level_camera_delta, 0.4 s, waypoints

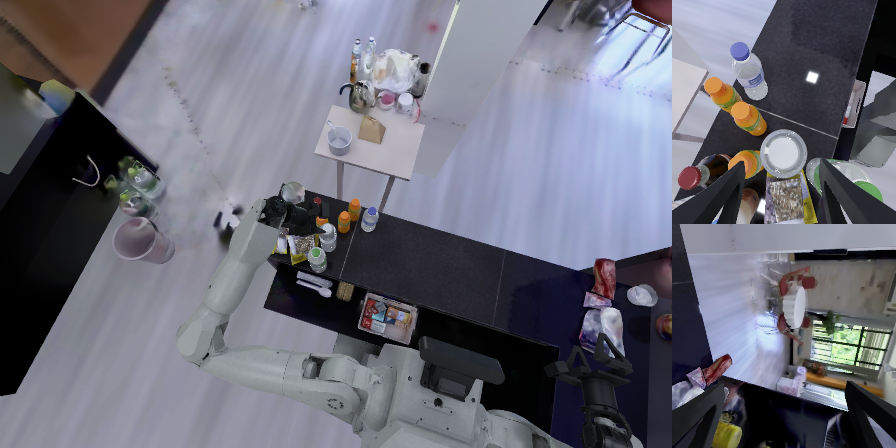R 603 856 -26, 28 35 89, 11 -94 33, 90. L -48 1050 340, 64 76 4, 5 1 -100, 54. Camera 1340, 0 95 31, 100 0 0

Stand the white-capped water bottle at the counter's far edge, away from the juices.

R500500500500500500499 L519543501501500500501
